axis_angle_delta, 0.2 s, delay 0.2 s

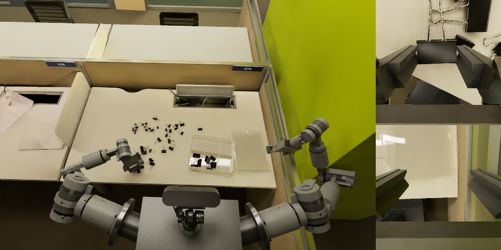R 402 -478 272, 24 3 -97, -4 -100 -4, 74. L 362 359 50, -1 0 -100, 53 -85 0, 48. Camera -178 8 1437, 54 1 -84, 4 -100 1

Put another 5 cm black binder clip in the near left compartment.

right rotation: 0.36 0.44 0.82 0.1
left position: 0.0 0.0 3.6; rotation: -0.56 -0.82 0.11 1.0; gripper: 3.8
